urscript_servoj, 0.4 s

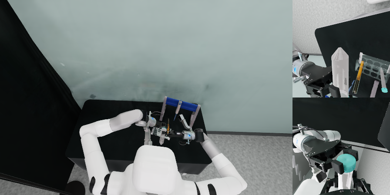R joints 28 56 -41 -97 120 62 36, 340 -69 308, -8 99 13, 14 14 -98, 28. L joints -84 34 70 -110 15 -20 -65, 384 -69 318, 22 -60 -77, 19 80 -57, 33. Camera -94 24 1215, 63 4 -78, 9 -100 1
servoj([0.4963, 0.9786, -0.7070, -1.6883, 2.0986, 1.0854, 0.6252]) # right
rq_move(154) # right
servoj([-1.4594, 0.6013, 1.2222, -1.9168, 0.2594, -0.3436, -1.1409]) # left
rq_move(134) # left

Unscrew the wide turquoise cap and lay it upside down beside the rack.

servoj([0.5136, 1.0032, -0.7364, -1.7095, 2.0470, 0.9961, 0.6431]) # right
rq_move(255) # right
servoj([-1.4553, 0.6969, 1.2184, -1.8668, 0.1887, -0.3639, -1.0717]) # left
rq_move(255) # left
